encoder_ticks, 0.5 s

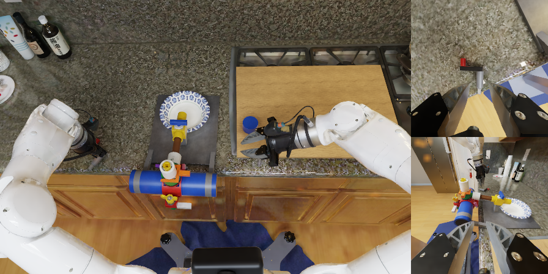R joints 60 -47 -76 -101 101 -13 56, 410 -61 203, 6 86 -50, 100 -7 1, 23. L joints 121 52 -86 -81 -91 37 -39, 478 452 69, 21 6 -98, -51 -85 -16, 38. Camera -12 0 1031, 49 6 -87, 0 -100 -7
2731,1513,1178,895,3192,1897,2683,23,3426,2643,1064,1126,1015,2472,1599,38

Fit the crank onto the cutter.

2731,1513,1178,895,3192,1897,2683,23,3499,2731,1040,1185,1023,2535,1557,39
